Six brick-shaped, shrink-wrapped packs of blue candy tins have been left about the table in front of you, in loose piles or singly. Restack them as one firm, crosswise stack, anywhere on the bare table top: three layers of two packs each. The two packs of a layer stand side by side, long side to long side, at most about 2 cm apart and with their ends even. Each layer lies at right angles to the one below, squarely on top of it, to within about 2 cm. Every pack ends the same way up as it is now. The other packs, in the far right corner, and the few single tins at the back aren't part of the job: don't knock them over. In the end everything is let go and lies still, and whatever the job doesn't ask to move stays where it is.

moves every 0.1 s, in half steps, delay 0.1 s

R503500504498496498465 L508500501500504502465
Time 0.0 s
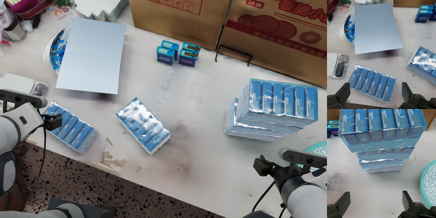C573 R584711275511587548598500478088e534668131 L408715313509588547597502477088e390667162

R505500505497492496465 L518500501498508502465
R514498514493482495467 L545498505497518505467
R524494522490472491484 L572496508495528507485
R532490531488468492500 L593494511495532509500
R537488538487466492500 L606490515493534507500
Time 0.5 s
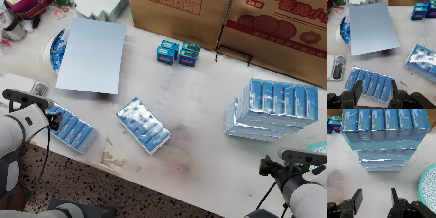C573 R586711276508588547599496490053e537664134 L416716313511589545594505467053e388665165

R537488540485468492500 L607486519493532505500
R537486540485470492500 L607486521495530505500
R539486540485470492500 L607486523495530505500
R539484538485470492500 L609486522495530505500
R531486527487478494500 L582488519496522503500
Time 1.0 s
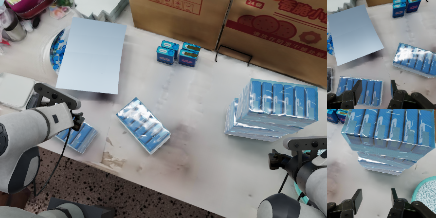C573 R591710282504590543599492508053e545657141 L432715314515590540588507452053e384659173

R531486527489478496500 L584488518496522501500
R533484527489476494500 L590488519496524501500
R537482528489472494500 L602486517496528501500
R530484521489478496500 L582486517496522501500
R531484525489478496500 L586488518496522501500
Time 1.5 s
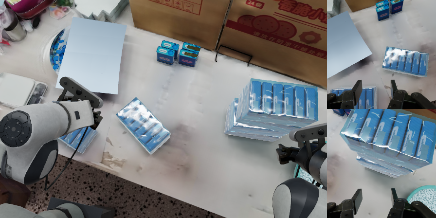C573 R595708287500592539597491522053e551651149 L447714316518591536581507441053e384653182

R533484527489476494500 L592488519496524501500
R535482531489472494500 L605486519496528501500
R531486525491478493500 L585488514498522500500
R533486527489478494500 L588488516498524500500
R533486529489476494500 L594488517498526500500
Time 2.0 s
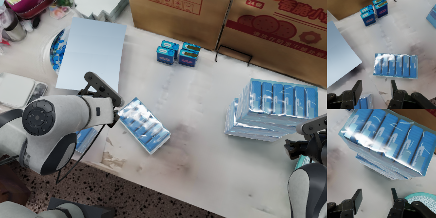C573 R600707291496594535593490535053e556647156 L460713318521592533573508432053e386647191

R537482530489472494500 L604486517498528500500
R531484525491480495500 L585488514498522500500
R531486527491478497500 L590490517498522498500
R531486529491476497500 L594490517498524498500
R534484531491472497500 L606488517498528498500
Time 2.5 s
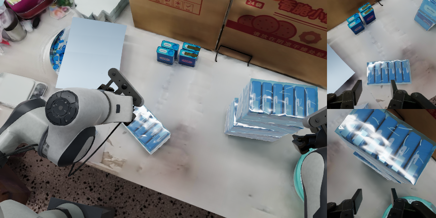C573 R605705295494595531587489549053e560644165 L474713319524593529563508422053e390643201

R525484526492478499500 L585488514498522498500
R523486531492478501500 L590488515498522500500
R522486533492474501500 L594488517500524500500
R525486538492472503500 L606486517500526500500
R519486531494478503500 L587488514500520500500
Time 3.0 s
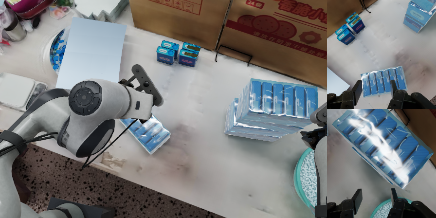C573 R610704298492596526578490562053e563642173 L488712321526593526551509415053e395640210

R520488535494478503500 L592490515502520500500
R520490535494476503500 L596490516504522501500
R522488537495472505500 L606486517504526501500
R519490531497478505500 L584488514504520501500
R522490533496478503500 L586488518505520503500
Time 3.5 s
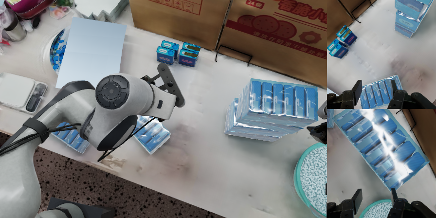C573 R615704303488597521568492573053e564641184 L503711322528593524541511409053e402639218

R522492535494476503500 L590488519507522505500
R525492538495472505500 L601488520509524507500
R520492533496478503500 L580488519507520505500
R524496535496478503500 L584490520507520505500
R522498537494476503500 L587490522507522507500
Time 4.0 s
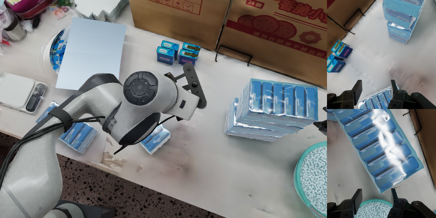C573 R619704307485597517557494582053e564640195 L517711323529593523531514406053e409640226

R524498537495472505500 L599488522510524509500
R521496531496480503500 L580488517507520507500
R526496534496478503500 L584490516505520507500
R526498536496476503500 L586490518505522507500
R530498536497472505500 L597488520508524509500
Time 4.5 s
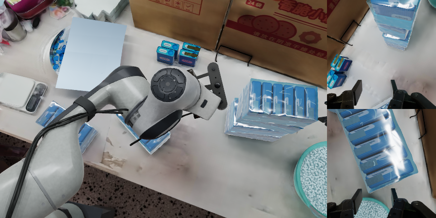C573 R622706311481597513545497589053e563642208 L531710325529593524519518404053e417641235

R529498530496480503500 L578488515505520507500
R532502531496478503500 L584490516505520507500
R532502531496476503500 L582490519507520507500
R530500532499476504500 L584488518507522507500
R529498528498480502500 L576488516507518507500
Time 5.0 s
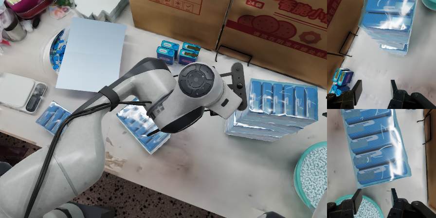C573 R627707316478597508531499595053e564646221 L545709327529593523507522403053e425645242

R524498524498480502500 L567490515505518507500
R518498523499480504500 L557490515505518505500
R514496522501482504500 L549488514505518505500
R512496520501484504500 L543488513507516505500
R511496516501486504500 L536488510507512505500
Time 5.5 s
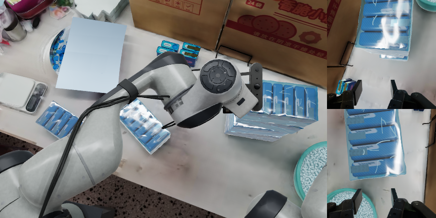C573 R630708318477597504520500598053e566650229 L554709328529593523498525403053e432649248

R507494515501488506500 L534490507505512505500
R507494515503488506500 L531490505505512505500
R507494515503488504500 L530490507505512505500
R506494513503488504500 L530490507505510503500
R504494512501492504500 L523492506505508503500
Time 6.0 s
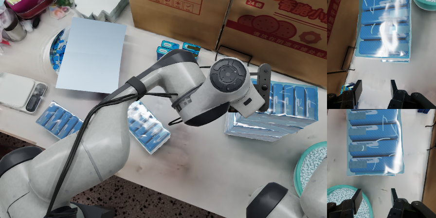C573 R632708320476597503513500599053e568652233 L559709329529593523492526404053e435651250

R502494510501494504500 L517492507503506504500
R502494510 L511492506503506504500
R499494508 L509492505
R497494509 L509492505
R497492507 L509492503
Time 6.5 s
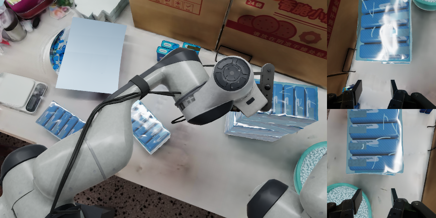C573 R632709320476597502512501599053e568653234 L560709329529593523491526404053e437652251

R497492507 L507492503
R499492506 L507492503
R499492506 L507492503
R499494506 L507492503
R497494507 L507492503
R497494507 L509492503
R497494507 L507496503
R497494507 L504500501
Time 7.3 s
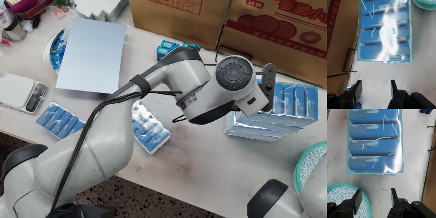C573 R632708320476597502512501599053e569653234 L560708329528593523489527404053e437653251

R497494507 L502502502
R499494506
R501496504
R503498504
hold
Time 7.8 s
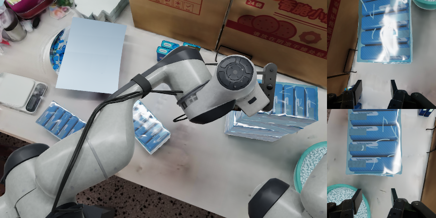C573 R632708321475597502511500599053e569654235 L561708329528593523489527404053e437653251

hold
hold
hold
hold
R499530492500502502500 L501528496
R499558484500504500500 L503556493500504500500
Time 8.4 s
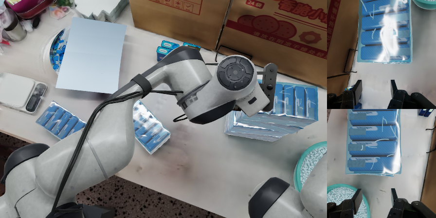C573 R632708321474597502511501599053e569654235 L561708329528593523489527404053e438653252

R501572480502506500500 L503570491
R491588481 L507586493
R475592484 L511592492
R463578486 L511580494
R441552487 L527556489
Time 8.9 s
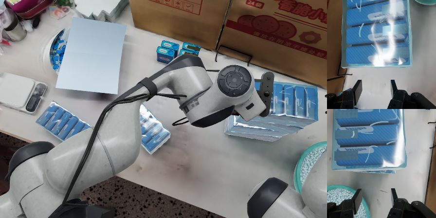C573 R633723321474596503514501599053e568654235 L563723329528593522486527405053e440655253

R427526488502498500500 L543532489
R409502491501496504500 L558504482500498490500
R401488490501498508500 L571484478499500484500
R407474491502498510500 L570464484501500480500
R399464492502498514500 L576450483502500475500
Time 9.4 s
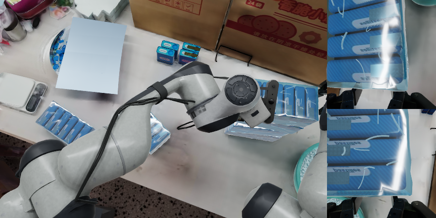C573 R626727322472596503513500599053e566652232 L568727326529593522485527405053e443657254

R389438500504498513500 L567422489504502475500
R375414507504498513500 L558396494504502473500
R375420505505496515500 L556400493504502475500
R353420508501496516500 L533400501504504475500
R358442499499496516500 L537420492502506475500
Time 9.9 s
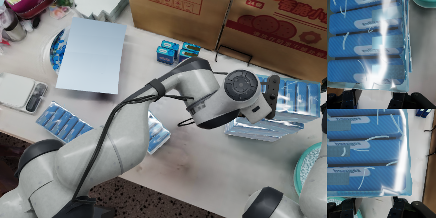C573 R624720325473596508514496599053e565650230 L567720329529593524486529405053e442657254

R365456492495496517500 L544434485500506476500
R351456496494496515500 L532434487500506476500
R361462491492496515500 L539442479498506476500
R347454495494496515500 L528434485498506474500
R357456491494494515500 L537438480498506474500
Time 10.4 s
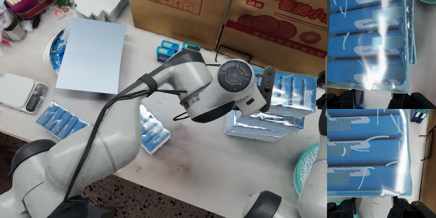C573 R619716328473596509516495599053e564649229 L562717334528593524485529406053e439655254

R341452494494498515500 L520434487498508474500
R352458490494496515500 L531440481498508474500
R362462484494496515500 L540446475498506474500
R348460489494498515500 L529444481498508474500
R358466485494496515500 L538448475498506474500
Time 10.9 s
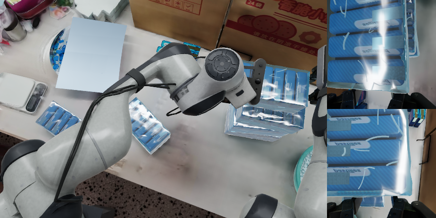C573 R613713331473596509518496598053e563649228 L556714337529593523483529406053e435653254

R339460492496500515500 L518442487500510476500
R350464488496498515500 L529444479500508476500
R362468484496496515500 L540448473500506476500
R375472480498494514500 L555452463498506474500
R358472485498500512500 L538452473498510474500
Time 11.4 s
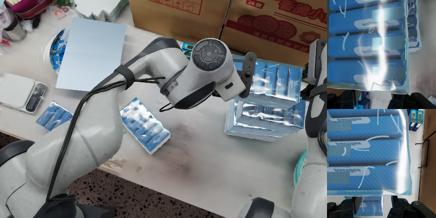C573 R606711333473596509520496598053e561648227 L550712341529593523481529406053e432651254

R361474483496500513500 L542454473498510474500
R337470493498504512500 L518450489498512476500
R349470493500500512500 L530450483500510476500
R362474488500498512500 L542450473500508476500
R350472490500500512500 L531450477500510476500
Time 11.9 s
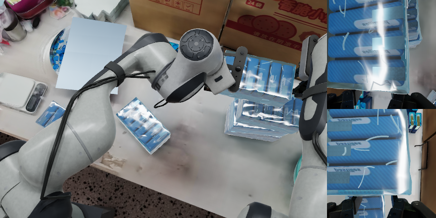C573 R599710335473596509524497597053e560647225 L543711346530593521477529407053e430650254

R362476488500500512500 L542452471498508476500
R341476496502504512500 L522452484498512476500
R351478494502502512500 L533454476498510476500
R335480497502504512500 L518456485498514478500
R351480492502500512500 L532456472498510478500
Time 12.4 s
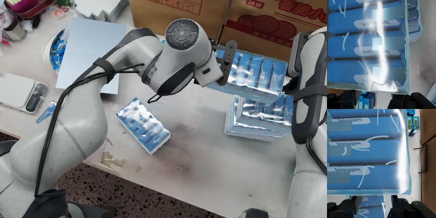C573 R592709337473596511529498596053e559646223 L536711350531593520472529408053e427650254

R337480497502504512500 L519458481498512478500
R355480492502500512500 L534458470498510478500
R367480490504498510500 L547458464498508478500
R355486494504502510500 L536466470498510478500
R338494499504506510500 L519474479496514478500
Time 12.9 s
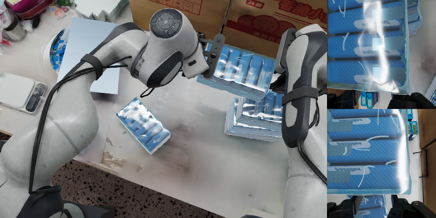C573 R585709339473596511533498594053e557645221 L530711355531593518468528410053e425649254

R343492498504504510500 L524474476496512478500
R357488495504500510500 L537470467496508478500
R353490496506502509500 L531472468498510478500
R367486492506502509500 L544468460498508478500
R351502494506506509500 L531484468498512478500
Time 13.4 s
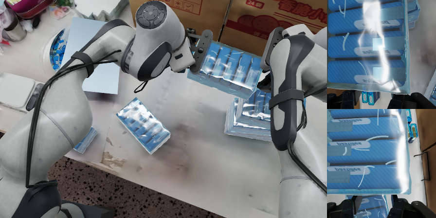C573 R576712341473596512538499592053e556644219 L522714359532593515463527411053e423649256

R340514498505508507500 L520502474499514480500
R351510496507506507500 L531498468499512480500
R346518499507508507500 L526506473499514480500
R366502496507504507500 L545492464499510480500
R367514496509506507500 L547508466497512480500
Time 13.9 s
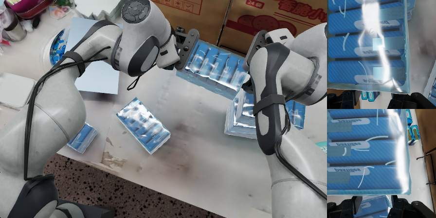C573 R566719342474596513544500590053e554643217 L513720364533594513457527414053e421649257

R366526498509510507500 L547524468497516480500
R360542501509514507500 L544542472497518480500
R370528501509510507500 L552532469497514480500
R370530499511512506500 L553540465495516481500
R370530497511512506500 L552544459495516483500
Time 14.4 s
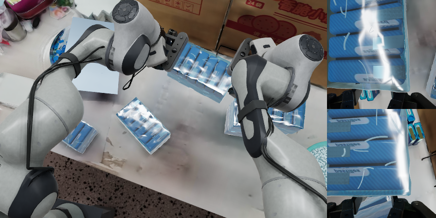C573 R559730341475596514550501586053e553643216 L508730367534594510450527417053e420650260

R367536496513514506500 L550552457495518483500
R361540491513516506500 L545560452493518483500
R356540489515516506500 L540564447493520483500
R358536489515516506500 L541562441493520485500
R358532487515516506500 L538562437493520485500
